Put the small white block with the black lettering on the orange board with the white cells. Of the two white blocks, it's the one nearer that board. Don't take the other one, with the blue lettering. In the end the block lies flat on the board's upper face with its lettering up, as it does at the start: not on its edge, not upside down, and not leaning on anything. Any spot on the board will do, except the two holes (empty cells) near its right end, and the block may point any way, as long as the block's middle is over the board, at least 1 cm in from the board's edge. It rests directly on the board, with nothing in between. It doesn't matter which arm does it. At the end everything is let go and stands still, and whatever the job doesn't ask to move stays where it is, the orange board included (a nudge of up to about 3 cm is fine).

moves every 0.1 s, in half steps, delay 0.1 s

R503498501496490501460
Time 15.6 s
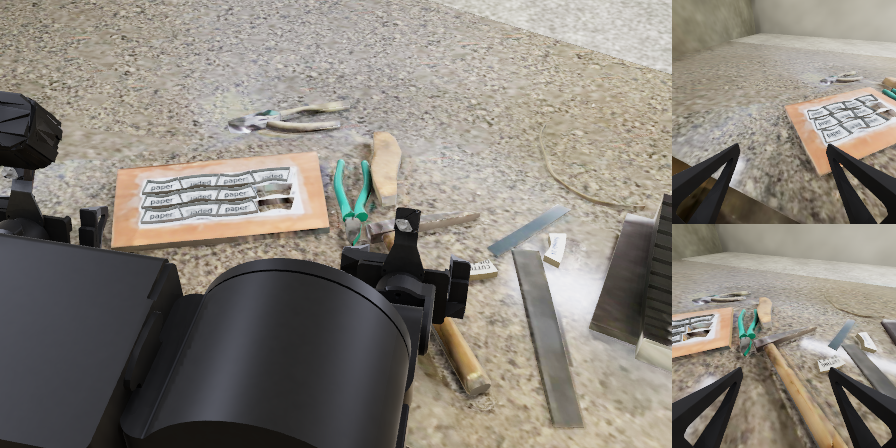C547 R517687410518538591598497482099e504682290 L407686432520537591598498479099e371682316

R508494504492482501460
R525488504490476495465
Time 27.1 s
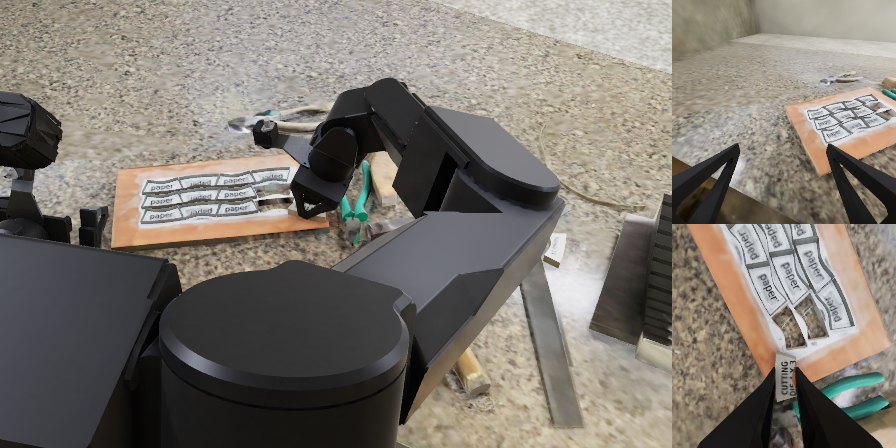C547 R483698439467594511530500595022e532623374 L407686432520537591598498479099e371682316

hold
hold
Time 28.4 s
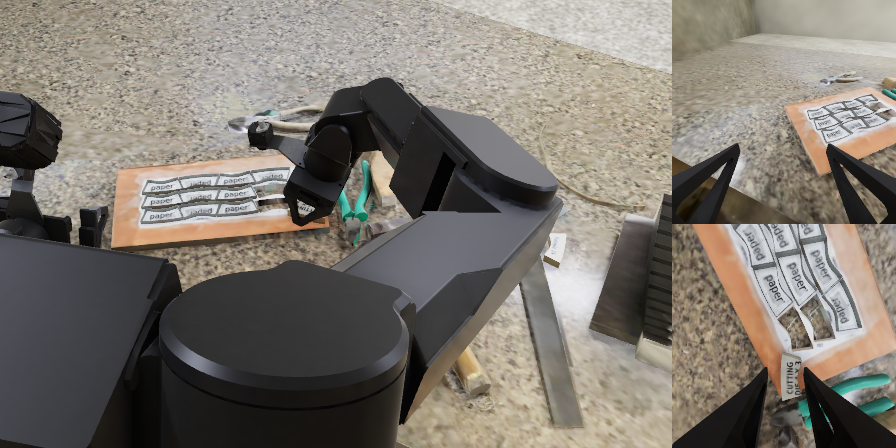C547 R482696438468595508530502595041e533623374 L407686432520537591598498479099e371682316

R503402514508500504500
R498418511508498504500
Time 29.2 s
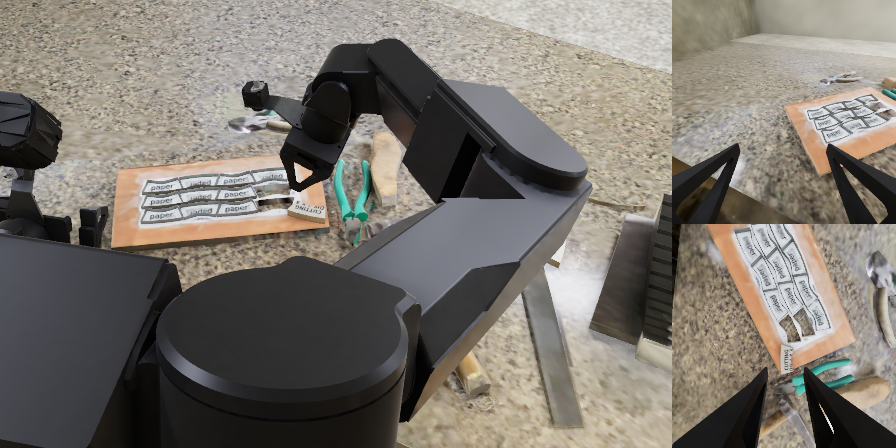C547 R482682439469594510530500595041e537617373 L407686432520537591598498479099e371682316

R501488502
R499490503
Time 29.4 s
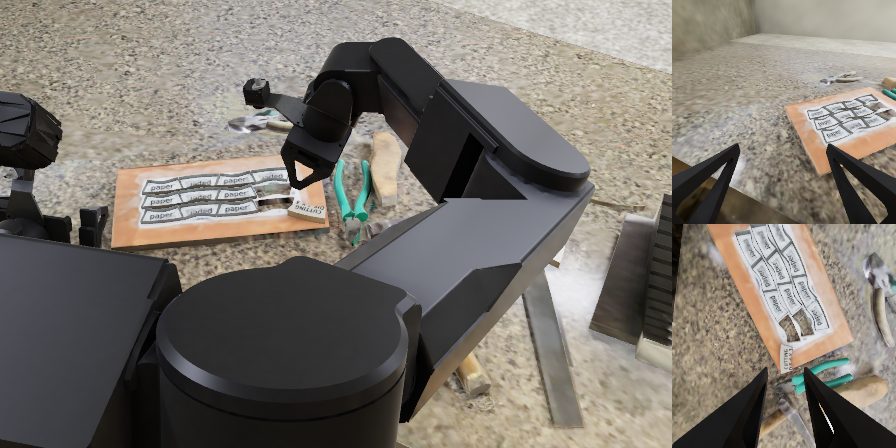C547 R483681439468594510530500595041e537617373 L407686432520537591598498479099e371682316

R499494503
hold
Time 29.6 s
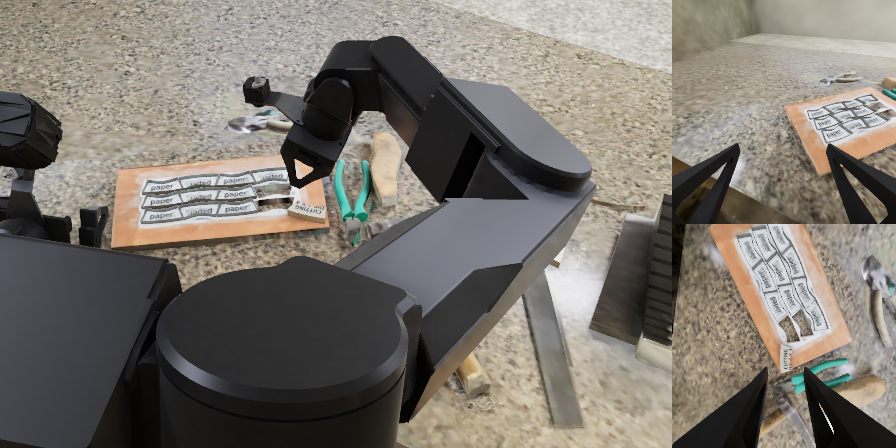C547 R482680439468594510530500595041e537617373 L407686432520537591598498479099e371682316

hold
hold
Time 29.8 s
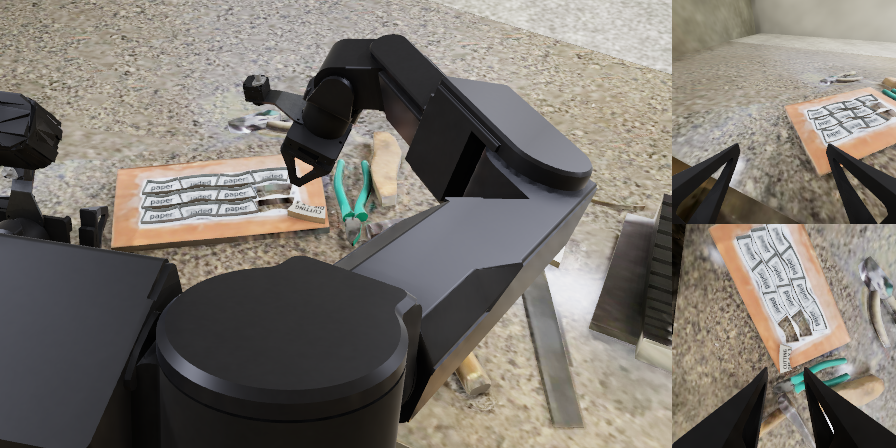C547 R482680439468594511530500595041e537617373 L407686432520537591598498479099e371682316

hold
hold
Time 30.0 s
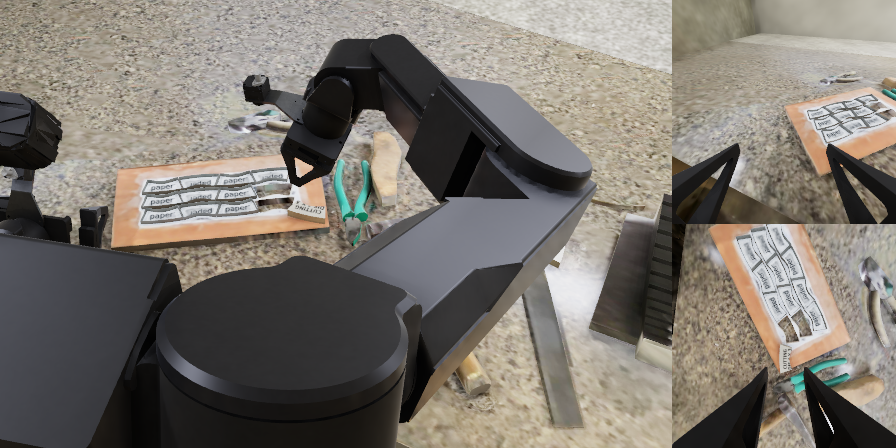C547 R482680439468594511530500595041e537617373 L407686432520537591598498479099e371682316

hold
hold
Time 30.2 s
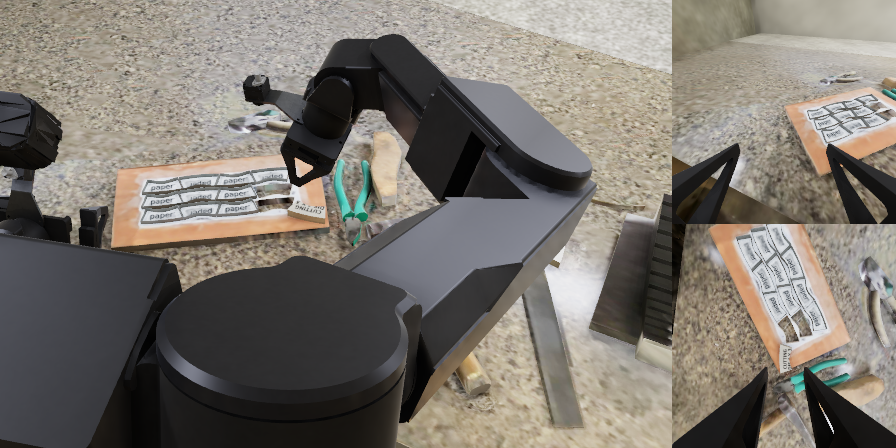C547 R482680439468594511530500595041e537617373 L407686432520537591598498479099e371682316

hold
hold
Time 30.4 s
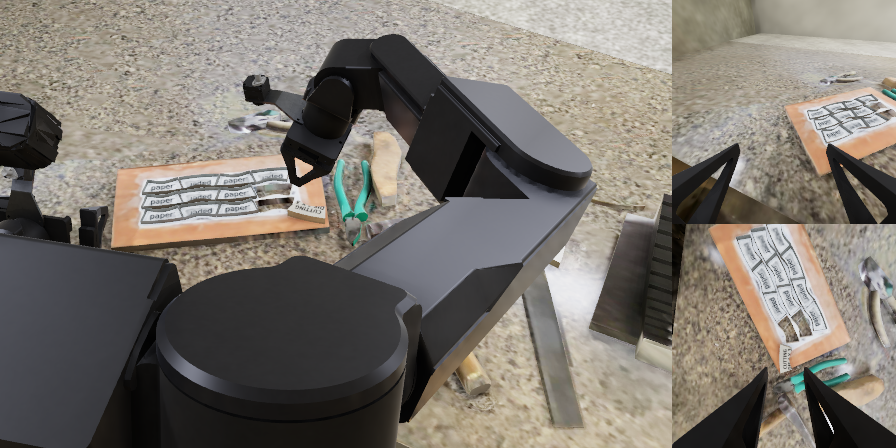C547 R482680439468594511530500595041e537617373 L407686432520537591598498479099e371682316

hold
hold
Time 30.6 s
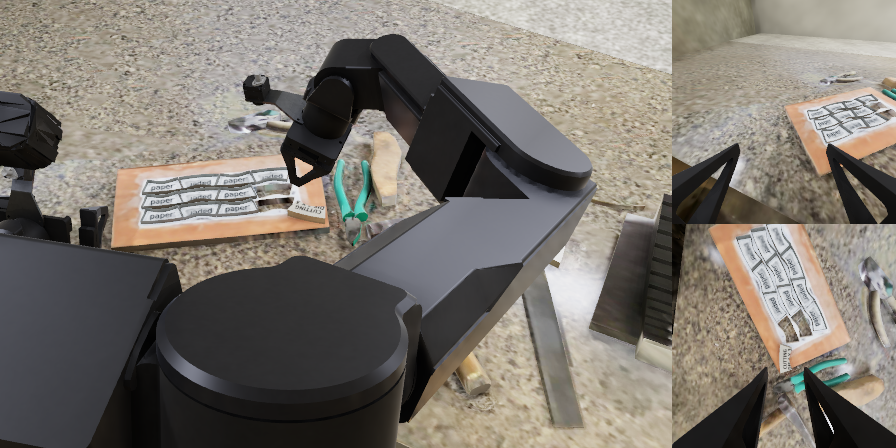C547 R482680439468594511530500595041e538617373 L407686432520537591598498479099e371682316

hold
hold
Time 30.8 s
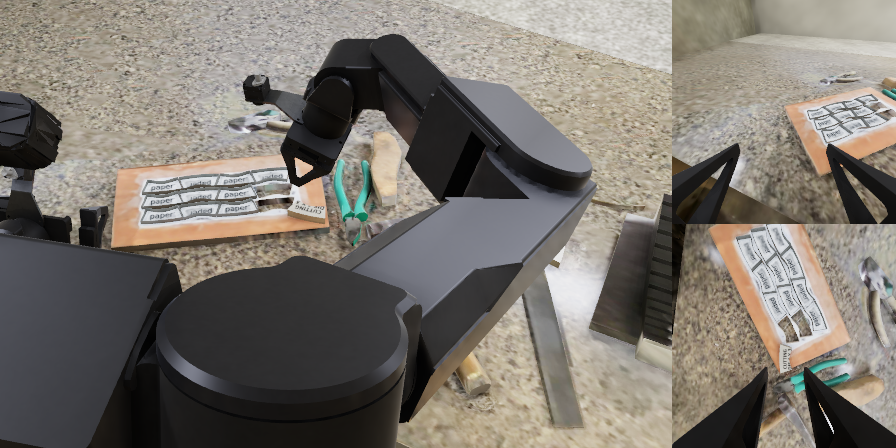C547 R482680439468594511530500595041e538617373 L407686432520537591598498479099e371682316

done
